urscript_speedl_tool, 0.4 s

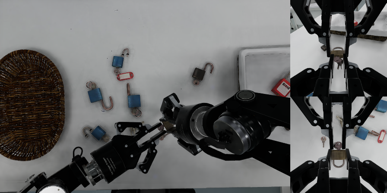R 42 580 2, -34 94 1, -47 -17 87, 29. L 19 583 -12, 81 31 50, 47 17 -86, 18. Camera 703, -2 99 12, 100 2 0

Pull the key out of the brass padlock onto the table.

speedl(in_tool([0.002, -0.003, 0.001, 0.00, -0.01, -0.01]), a=5) # right
rq_move(255) # right
speedl(in_tool([-0.001, -0.003, -0.015, 0.01, 0.02, 0.00]), a=5) # left
rq_move(255) # left
